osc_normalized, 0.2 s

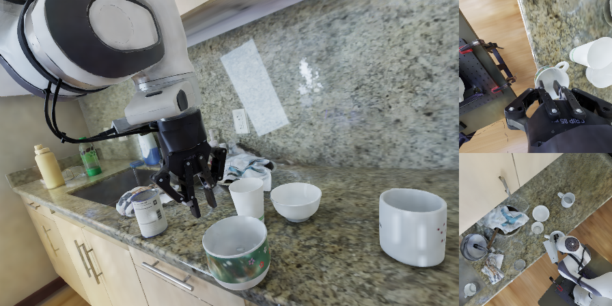R 377 -128 323, 9 2 -100, 89 -45 7, 30. Camera 89 -351 499, 86 45 -25, 42 -89 -18

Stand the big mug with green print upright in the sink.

[-0.062, -0.029, -0.048, 0.034, -0.024, -0.018, 0.34]
